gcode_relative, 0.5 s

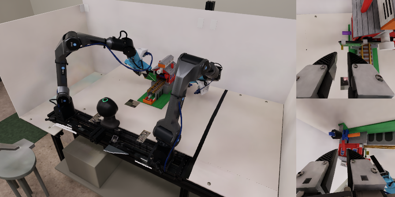R 467 -185 259, 50 69 -53, -85 49 -17, 24. L 381 50 262, 52 -3 -85, -4 -100 1, 28. Camera -543 -509 840, 71 40 -57, 49 -87 0

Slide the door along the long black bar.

T2 G91 G1 X-0.4 Y0.1 Z0.0 A0.0 B0.0 C0.0 S28.7
